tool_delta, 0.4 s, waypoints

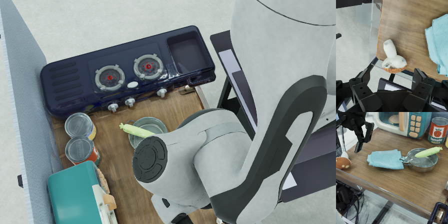R 127 767 127, 47 88 -3, -49 29 82, 78. Camera 847, 0 91 41, 100 0 0

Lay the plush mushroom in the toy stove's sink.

R497502553477509505501
